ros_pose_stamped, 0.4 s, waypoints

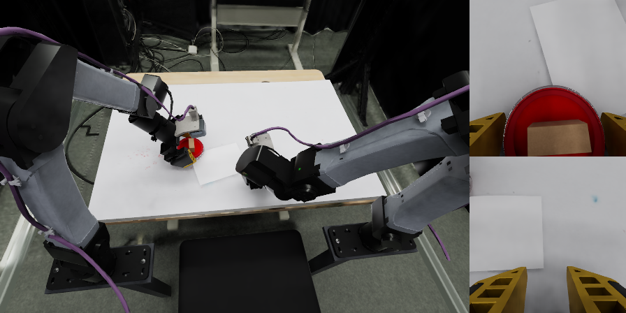R 214 -53 41, 71 16 -69, 23 -97 2, 31. L 297 114 25, -1 -61 -79, -100 0 1, 81. Camera -110 62 583, 55 -10 -83, -11 -99 5
right_pose: {position: {x: 0.2139, y: -0.0527, z: 0.0410}, orientation: {x: -0.912, y: -0.112, z: -0.392, w: 0.039}}
right_gripper: {position: 0.0308}
left_pose: {position: {x: 0.2973, y: 0.1142, z: 0.0246}, orientation: {x: 0.669, y: -0.669, z: 0.223, w: 0.233}}
left_gripper: {position: 0.0807}

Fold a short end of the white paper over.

right_pose: {position: {x: 0.2230, y: -0.0504, z: 0.0348}, orientation: {x: -0.912, y: -0.114, z: -0.392, w: 0.038}}
right_gripper: {position: 0.0301}
left_pose: {position: {x: 0.3054, y: 0.1339, z: 0.0354}, orientation: {x: 0.613, y: -0.705, z: 0.233, w: 0.269}}
left_gripper: {position: 0.0701}
